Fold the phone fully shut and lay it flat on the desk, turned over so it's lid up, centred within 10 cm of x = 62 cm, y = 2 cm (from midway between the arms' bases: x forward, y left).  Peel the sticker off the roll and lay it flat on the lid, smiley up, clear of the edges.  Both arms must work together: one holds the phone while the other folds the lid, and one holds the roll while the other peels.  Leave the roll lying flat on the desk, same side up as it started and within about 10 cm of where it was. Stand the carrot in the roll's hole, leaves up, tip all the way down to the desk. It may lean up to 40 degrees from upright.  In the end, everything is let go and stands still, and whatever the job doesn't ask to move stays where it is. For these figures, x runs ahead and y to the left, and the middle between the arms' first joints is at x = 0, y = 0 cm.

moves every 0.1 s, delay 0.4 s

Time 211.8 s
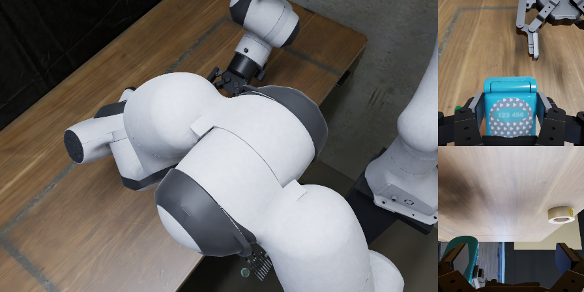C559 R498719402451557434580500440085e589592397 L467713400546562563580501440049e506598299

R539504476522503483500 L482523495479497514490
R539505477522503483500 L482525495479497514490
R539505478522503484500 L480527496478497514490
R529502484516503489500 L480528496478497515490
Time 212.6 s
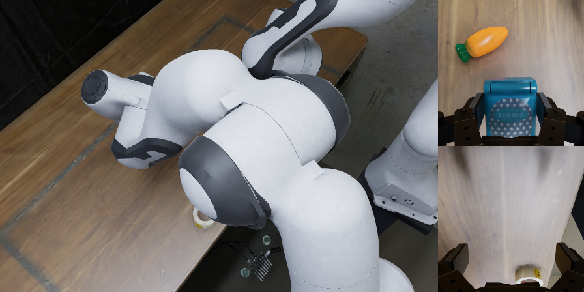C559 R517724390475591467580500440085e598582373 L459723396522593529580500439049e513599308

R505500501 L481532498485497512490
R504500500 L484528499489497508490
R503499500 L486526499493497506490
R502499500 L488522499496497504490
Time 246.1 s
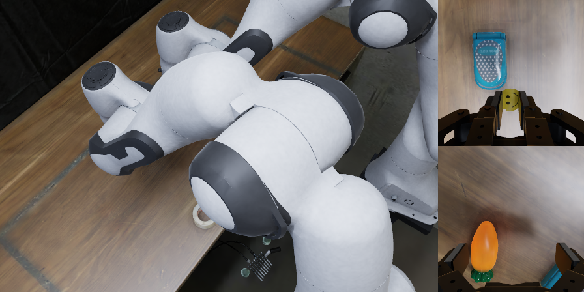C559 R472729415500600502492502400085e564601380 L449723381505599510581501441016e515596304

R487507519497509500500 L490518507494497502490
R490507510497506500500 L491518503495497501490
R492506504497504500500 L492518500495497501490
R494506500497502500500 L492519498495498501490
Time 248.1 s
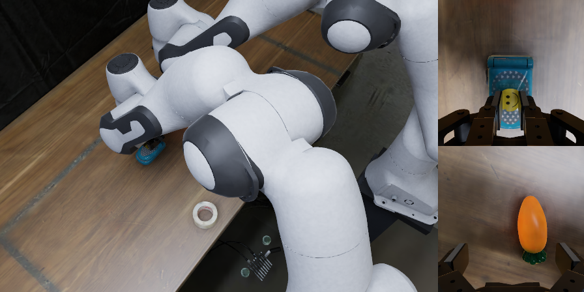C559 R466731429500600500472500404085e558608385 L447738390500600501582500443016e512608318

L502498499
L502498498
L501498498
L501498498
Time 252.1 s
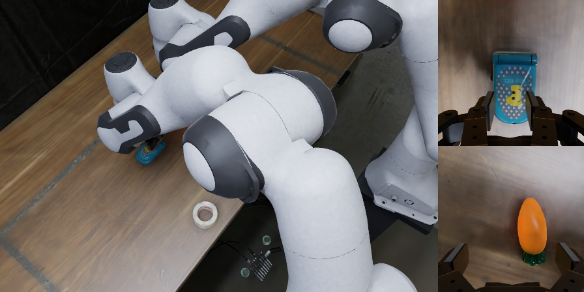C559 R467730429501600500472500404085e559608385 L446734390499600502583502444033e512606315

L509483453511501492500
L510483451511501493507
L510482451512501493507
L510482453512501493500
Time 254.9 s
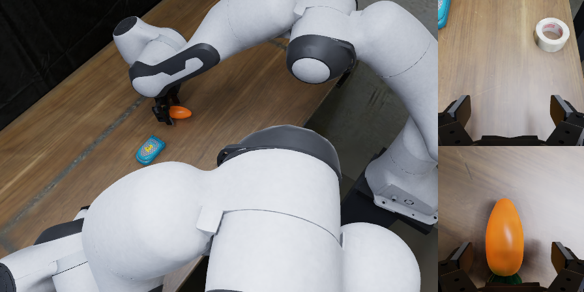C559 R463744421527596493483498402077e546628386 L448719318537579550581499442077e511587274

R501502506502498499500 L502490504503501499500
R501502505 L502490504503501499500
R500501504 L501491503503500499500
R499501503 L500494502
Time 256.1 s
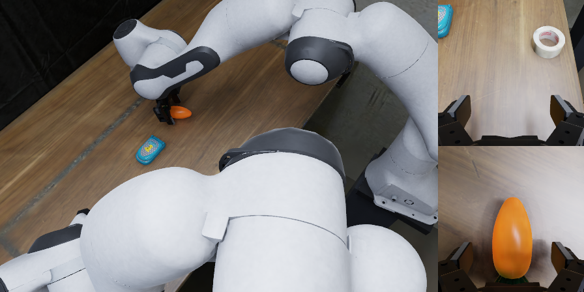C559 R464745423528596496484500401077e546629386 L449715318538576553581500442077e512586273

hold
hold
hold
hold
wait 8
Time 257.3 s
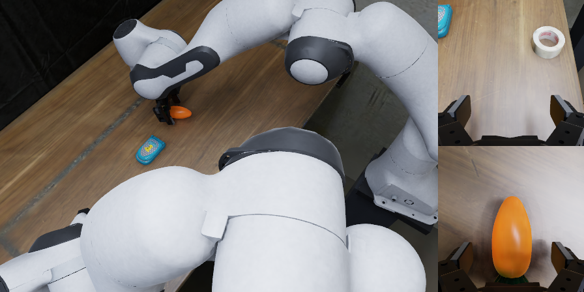C559 R464745423527596495484500401077e546629386 L449716318538576552581500442077e512586273

R500499500500500499460
R500499500500500499460
R500500500501500500460
R499501500501500500460
R500501500501500500460
R500501500501500500460
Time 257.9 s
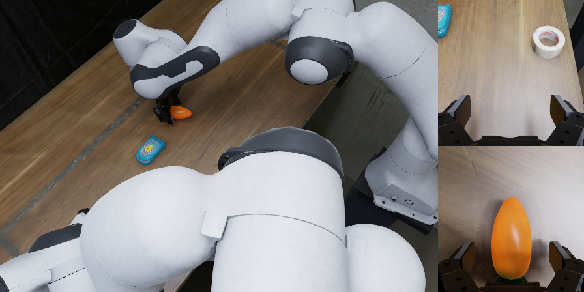C559 R464745422528596495484500401064e546629386 L449716318538576552581500442077e512586273

R500501500501500500465
R500501500501500500467
R500501500501501500468
R500501500500501500468
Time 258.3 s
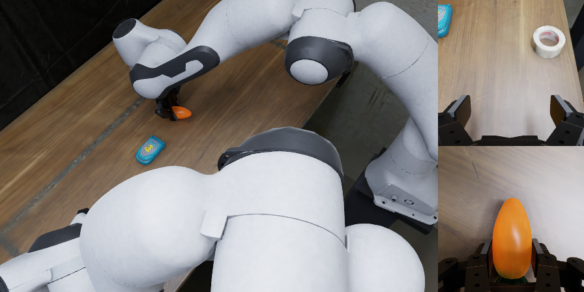C559 R464745422528596495484500401033e546629386 L448716318538576552581500442077e512586273

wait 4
R501480494495497504490
R503459487490493507490
R506449476484489511490
R512443467480486513490
R519453458479485515490
R524467451479485516490
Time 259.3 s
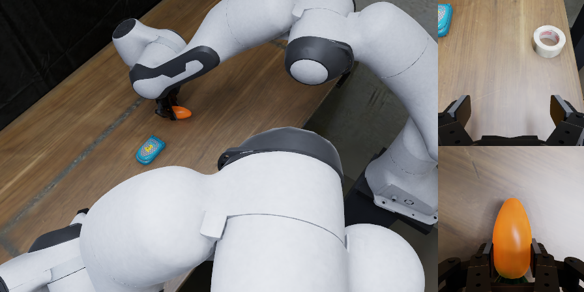C559 R463744422527596495486499401032e547627387 L448716318538576552581500442077e512586273

R527479446480485517490
R528485444481485517490
R529486445482485518490
R529484446483485519490
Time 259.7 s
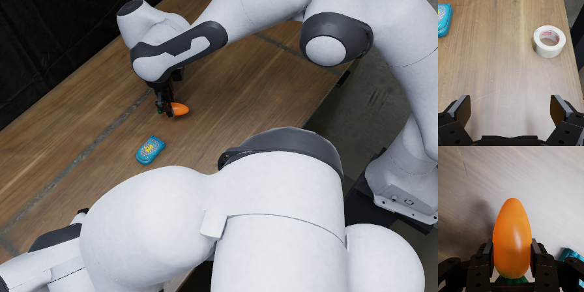C559 R463731414517597480501480402032e553617388 L448716318538576552581500442077e512586273

R529483448484485520490
R529482449485485520490
R529482450486486521490
R528483450487487522490
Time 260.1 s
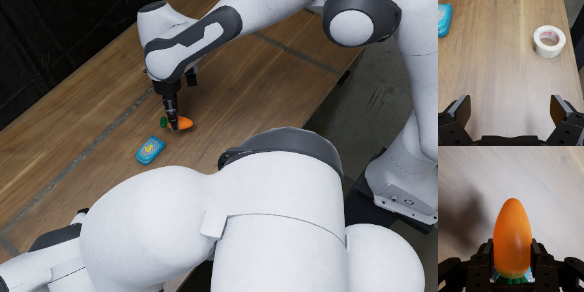C559 R467730398506593464519464409032e560608389 L448716318538576552581500442077e512586273

R528483451488487523490
R529484452489488523490
R529485453490488524490
R529486454491489524490
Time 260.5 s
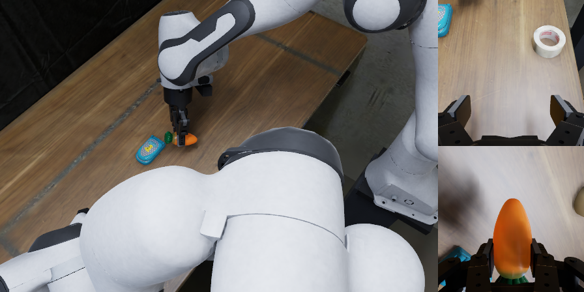C559 R471727383494586449539455420032e566602390 L448716318538576552581500442077e512586273

R529487455492490524490
R529488456493490525490
R529489456494491525490
R529490457495492526490
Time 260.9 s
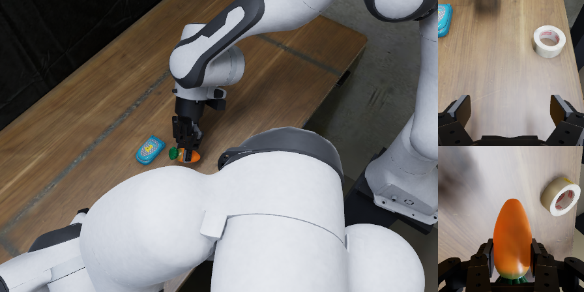C559 R475724368482575436558455432032e571598390 L448716318538576552581500442077e512586273

R528493459496493525490
R526495464497494524490
R523497475498496519490
R520500481498496518490
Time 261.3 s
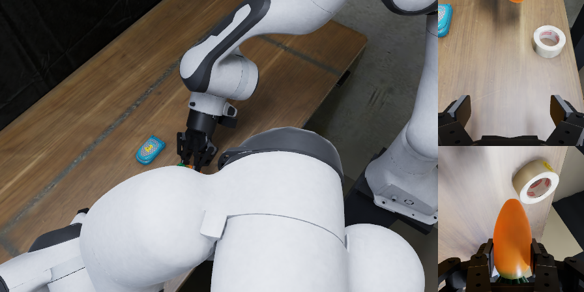C559 R479721354472561426573464442032e575596390 L448716318538576552581500442077e512586273

R518503484498497518490
R516505485497497517490
R514506489498498513490
R512507491498498511490
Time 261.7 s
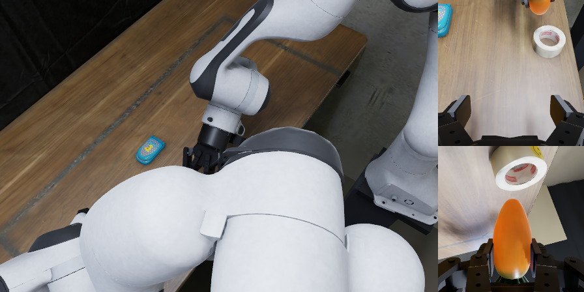C559 R483720344464551422582478447032e576595390 L448716318538576552581500442077e512586273

R510507492498499511490
R510507492497499511490
R510508492497499511490
R510509492497499511490
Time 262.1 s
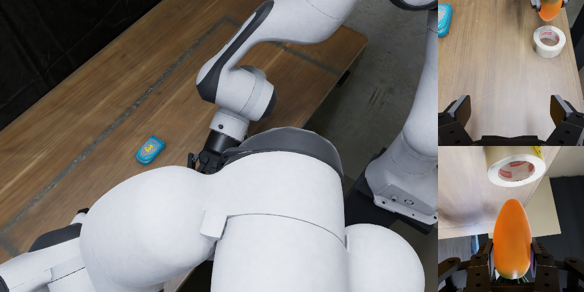C559 R485722341460544420586488450032e575596392 L448716318538576552581500442077e512586273

R510509492498499510490
R509506494498500508490
R508503496499501505490
R506501498499501504490
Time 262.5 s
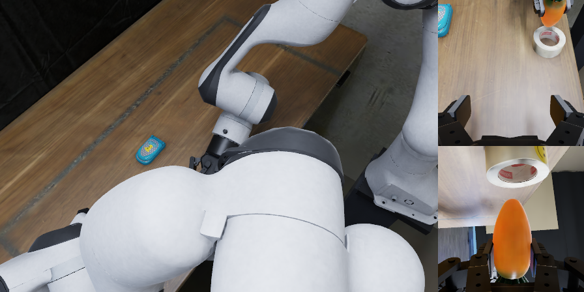C559 R486723339457539418587494452032e573599395 L448716318538576552581500442077e512586273

R506500499500501503490
R506499499
R506499499
R507500499
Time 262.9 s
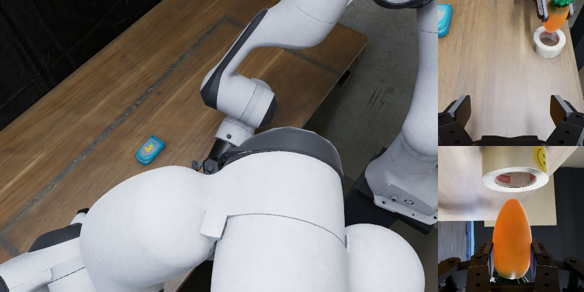C559 R486725338456536417588497452032e572601397 L448716318538576552581500442077e512586273

R507500499
R505500499
R502499499
hold
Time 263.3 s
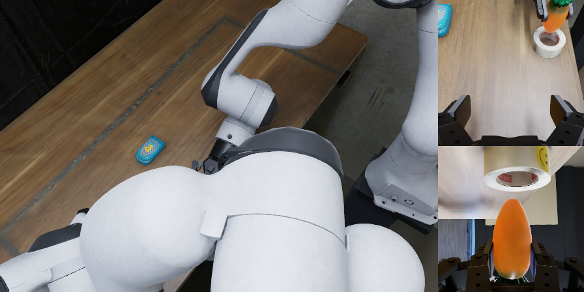C559 R487725338455535418587499452032e572601397 L448716318538576552581500442077e512586273

hold
hold
hold
hold
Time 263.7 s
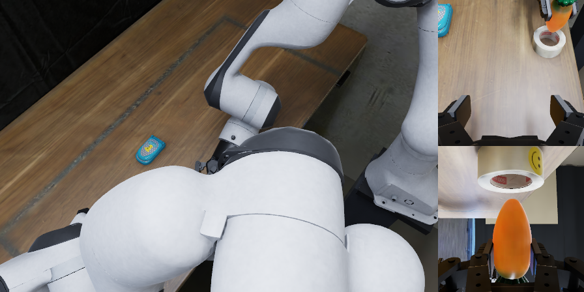C559 R488725337455534418587499451032e572601398 L448716318538576552581500442077e512586273

R499502501
R498505501
R498507501
R497510501
R497512501
R496514501
R496517501
R495519501
R494519501
R494520501
R493521500
R493521500
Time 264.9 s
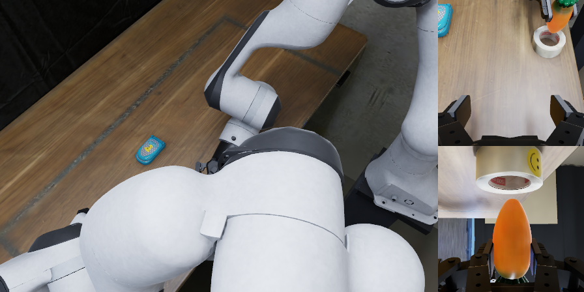C559 R488726337455534418588499452032e572602398 L448716318538576552581500442077e512586273

R493521499
R494522499
R494521499
R494522500
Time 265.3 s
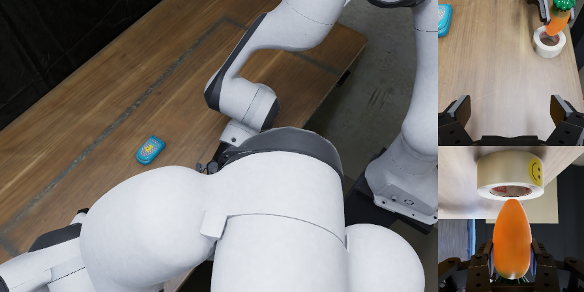C559 R488728337454533418587499451032e571604400 L448716318538576552581500442077e512586273

R494522500
R495521500
R495521500
R496522500
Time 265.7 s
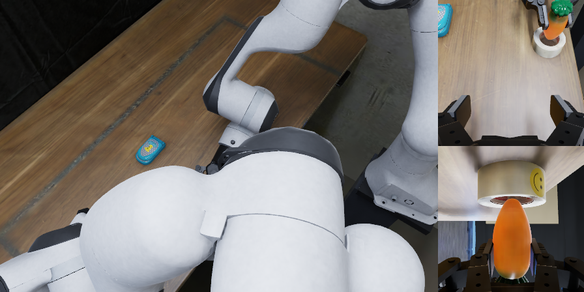C559 R488731337454533418587499451032e569606401 L448716318538576552581500442077e512586273

R495520500
R496521500
R496522500
R496520500
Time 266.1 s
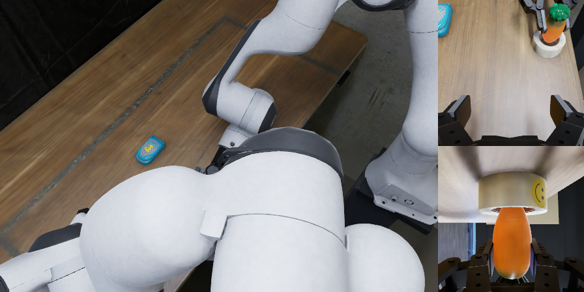C559 R487733337454533418587499451032e568608402 L448716318538576552581500442077e512586273

R496521500
R496522500
R496521500
R496522500
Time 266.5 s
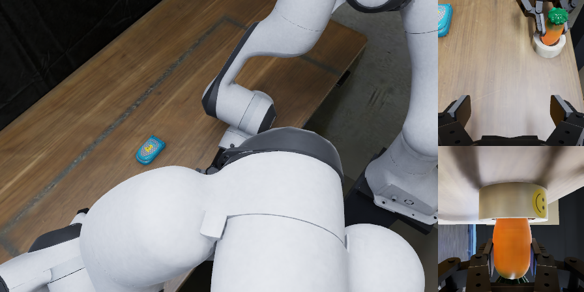C559 R487735337454533418587499451032e566610403 L448716318538576552581500442077e512586273

R500500500500500500490
hold
hold
hold
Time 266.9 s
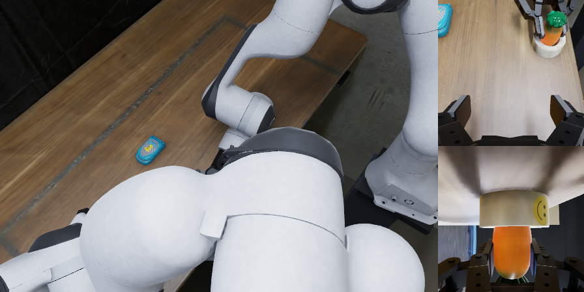C559 R487736337454533418587499451032e566611403 L448716318538576552581500442077e512586273

R500500500500500500536
R500500500500500500536
R501501500500500500536
R501501500500500500527
R501501500501500500518
R501501500501500500509
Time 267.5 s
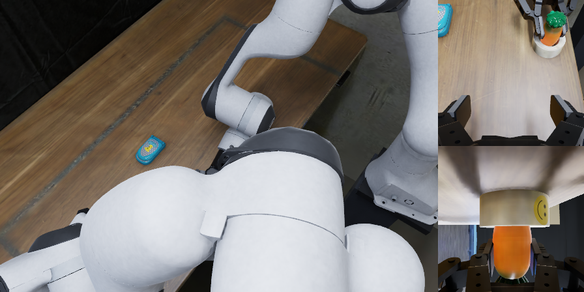C559 R487736337453532418587499451041e566611403 L448716318538576552581500442077e512586273

hold
hold
hold
hold
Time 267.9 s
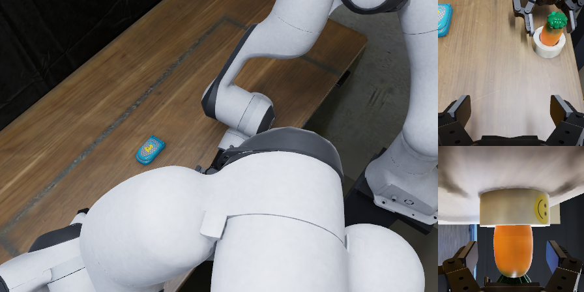C559 R487736337453532418587499450068e566611403 L448716318538576552581500442077e512586273

hold
hold
hold
R507495513
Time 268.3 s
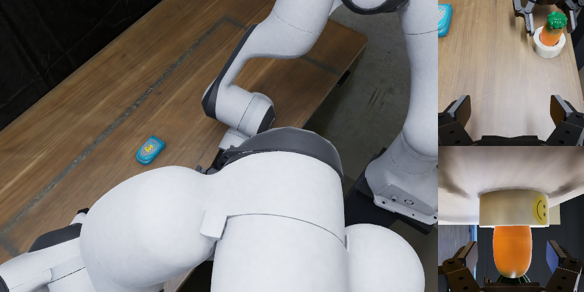C559 R487736337453533418587500450068e566611403 L448716318538576552581500442077e512586273

R513490525
R514488526
R517478529
R519470528
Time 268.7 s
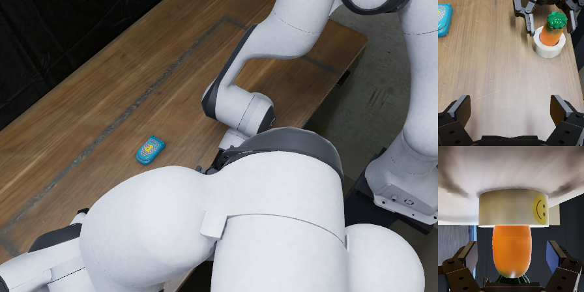C559 R487736337453533418587500450068e567610403 L448716318538576552581500442077e512586273

R520459526498497498500
R520452524499497498500
R517463516499497497500
R514477508500498497500
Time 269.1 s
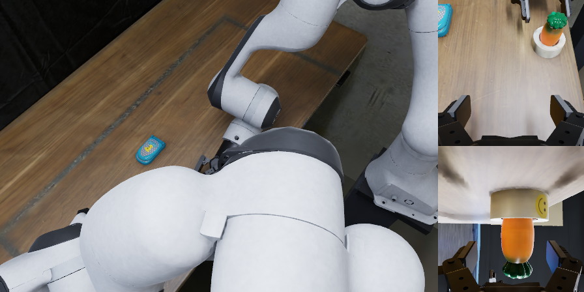C559 R490732346451533419586502449068e571605402 L448716318538576552581500442077e512586273

R512490501500498497500
R510497498499497497500
R507500497498498497500
R505500498498498497500
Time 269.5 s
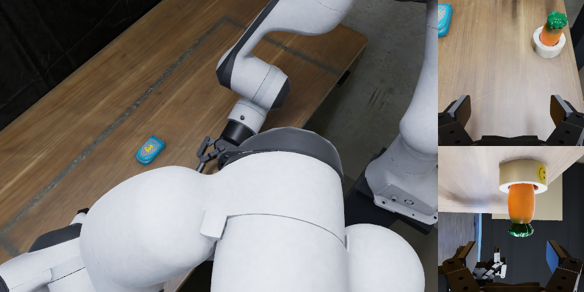C559 R492721352451532419586502449068e578597398 L448716318538576552581500442077e512586273

R503500499498498498500
hold
hold
hold
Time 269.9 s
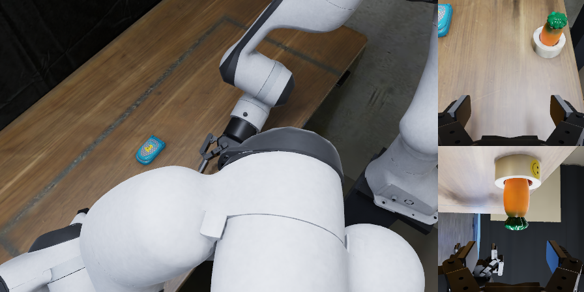C559 R494720352452533419586501450068e580595396 L448716318538576552581500442077e512586273

R498501499
R498501499
R498502499
R498502500
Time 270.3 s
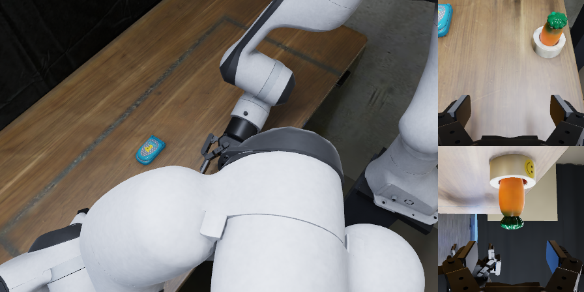C559 R495720352454533418587499451068e581595397 L448716318538576552581500442077e512586273

R498501501
R498501501
R498500501
hold
hold
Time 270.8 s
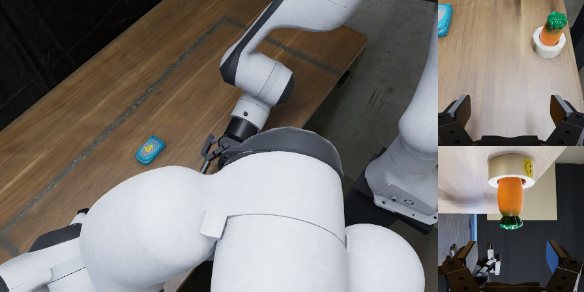C559 R495720351454533417587499451068e581595397 L448716318538576552581500442077e512586273

hold
hold
hold
hold
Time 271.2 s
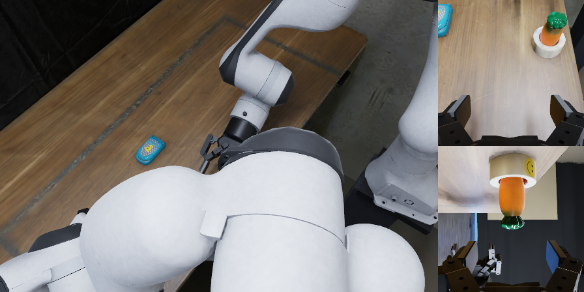C559 R495720352454532417587499451068e580596397 L448716318538576552581500442077e512586273

hold
hold
hold
hold
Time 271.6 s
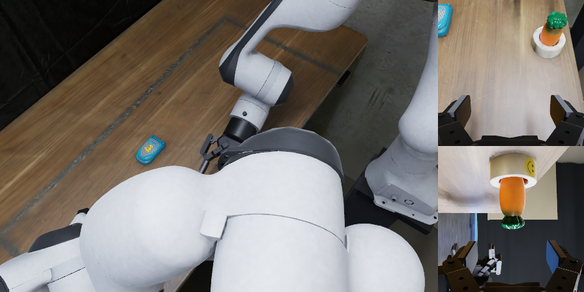C559 R495720352454532417587499451068e580596397 L448716318538576552581500442077e512586273

hold
hold
hold
hold
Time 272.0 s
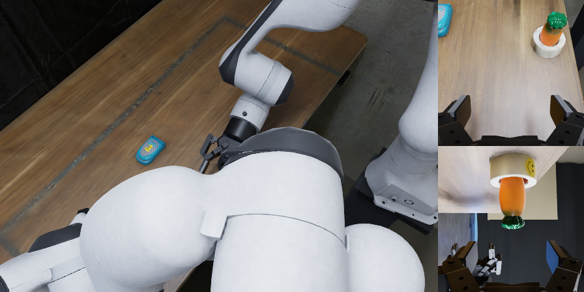C559 R495720352454532417587499451068e580596397 L448716318538576552581500442077e512586273

hold
hold
hold
hold
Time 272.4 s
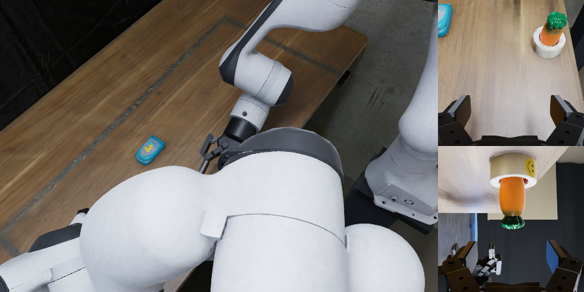C559 R495720352454532417587499451068e580596397 L448716318538576552581500442077e512586273

done
